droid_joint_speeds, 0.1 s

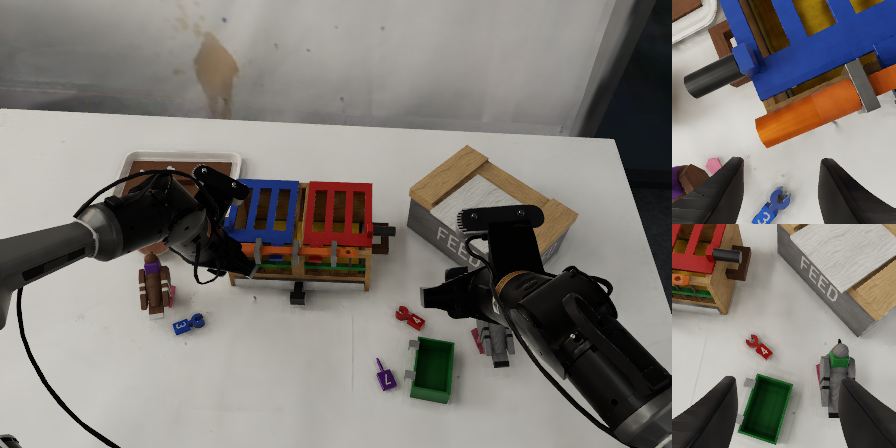R joints 26 53 -48 -18 52 29, 239 -207 253, 64 10 -76, 16 -99 0, 55. L joints -34 92 -62 16 45 -16, 337 150 139, 40 1 -92, -38 -91 -18, 40. Camera -152 -69 821, 63 5 -77, 8 -100 0

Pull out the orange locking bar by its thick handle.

[0.04, -0.05, 0.06, 0.01, 0.01, -0.04, 0.44, -0.24, 0.03, 0.02, 0.43, 0.10, 0.13, 0.60]
